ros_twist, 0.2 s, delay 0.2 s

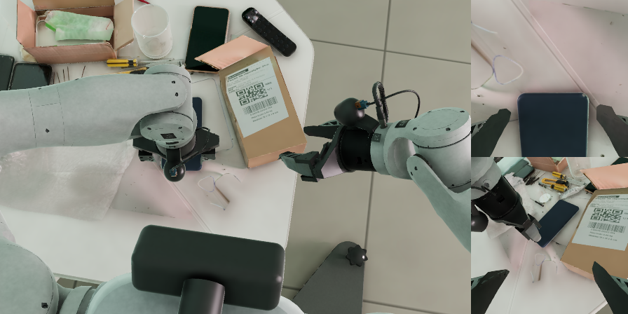R 346 -84 204, 17 73 -66, 77 -51 -37, 82. L 337 120 49, 0 0 -100, -18 98 0, 82. Camera 3 -36 1105, 32 5 -95, 16 -99 0

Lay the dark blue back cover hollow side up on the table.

right_twist: {linear: {x: 0.000, y: 0.000, z: 0.000}, angular: {x: 0.00, y: 0.00, z: 0.00}}
right_gripper: {position: 0.082}
left_twist: {linear: {x: -0.031, y: 0.000, z: -0.027}, angular: {x: 0.00, y: 0.00, z: 0.00}}
left_gripper: {position: 0.082}
